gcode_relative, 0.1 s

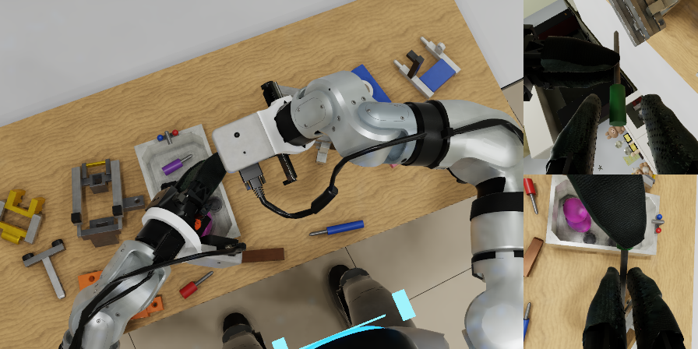R 310 7 193, 18 51 -84, 97 3 23, 5. L 305 52 205, 60 -73 -31, 19 52 -83, 30. Camera 85 78 951, 24 -10 -97, -38 -92 0

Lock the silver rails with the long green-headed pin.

T1 G91 G1 X0.0 Y0.0 Z0.0 A0.0 B0.0 C0.0 S0.0
T2 G91 G1 X0.1 Y-0.7 Z0.6 A0.1 B-0.4 C0.0 S0.0
